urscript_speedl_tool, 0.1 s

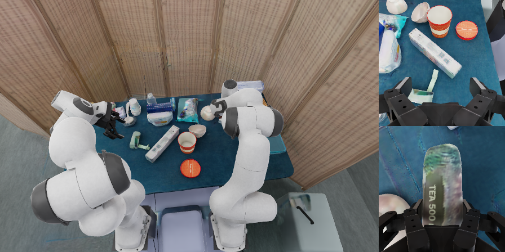R 263 1102 846, 12 97 23, 92 -2 -40, 54. L -335 879 540, 57 82 6, 10 0 -100, 85. Camera 1172, 1 84 54, 100 -1 0

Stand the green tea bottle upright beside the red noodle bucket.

speedl(in_tool([-0.087, 0.014, -0.048, 0.02, -0.74, -0.05]), a=5) # right
rq_move(212) # right
speedl(in_tool([0.000, 0.000, 0.000, 0.00, 0.00, 0.00]), a=5) # left
rq_move(0) # left
